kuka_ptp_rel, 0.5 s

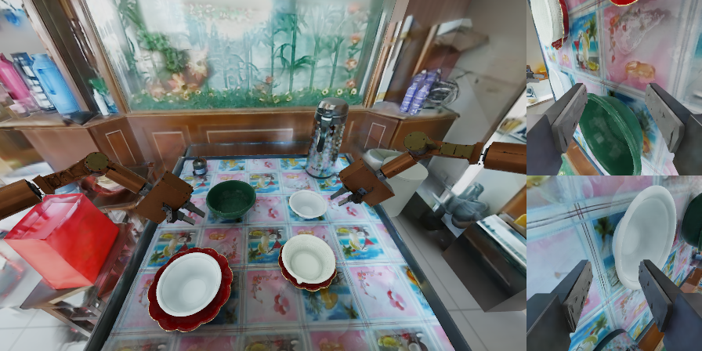R joints 45 46 -16 -65 -49 -48 30, 916 -260 79, 11 63 -77, 13 76 64, 31. L joints -22 45 -25 -72 72 -64 -32, 816 200 105, -1 -70 -71, -1 71 -70, 40. Base. Camera 400 1 597, 78 0 -62, 0 -100 0

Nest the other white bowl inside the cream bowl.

R: PTP_REL {A1 -4.31, A2 4.77, A3 1.66, A4 5.00, A5 0.15, A6 1.23, A7 -1.74}
R: GRIP(31.8)
L: GRIP(39.6)
SET_base({forward 0.0, left 0.0, turn_left -0.05})
